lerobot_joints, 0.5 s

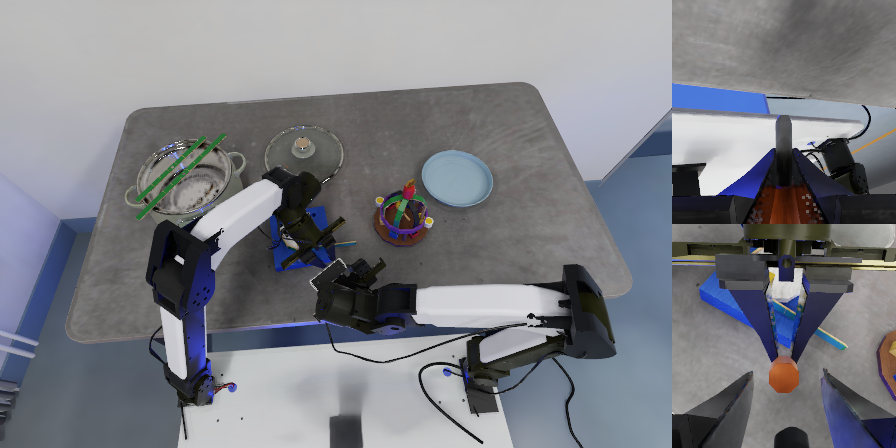R joints 78 78 55 -36 41 28, 183 -14 156, 70 24 -67, 51 -83 24, 40. L joints -37 114 92 -73 42 -60, 217 -2 117, -48 -49 -73, 50 -83 23, 10. Camera -118 -3 891, 50 -2 -87, -7 -100 -2
{"right_j1.pos": 77.9, "right_j2.pos": 77.8, "right_j3.pos": 55.1, "right_j4.pos": -36.0, "right_j5.pos": 40.7, "right_j6.pos": 28.3, "right_grip.pos": 45, "left_j1.pos": -36.9, "left_j2.pos": 113.9, "left_j3.pos": 91.6, "left_j4.pos": -73.2, "left_j5.pos": 41.6, "left_j6.pos": -60.0, "left_grip.pos": 11}

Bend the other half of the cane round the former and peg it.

{"right_j1.pos": 75.8, "right_j2.pos": 79.1, "right_j3.pos": 53.1, "right_j4.pos": -30.3, "right_j5.pos": 39.5, "right_j6.pos": 25.6, "right_grip.pos": 0, "left_j1.pos": -36.9, "left_j2.pos": 113.9, "left_j3.pos": 91.6, "left_j4.pos": -73.1, "left_j5.pos": 41.7, "left_j6.pos": -60.1, "left_grip.pos": 0}
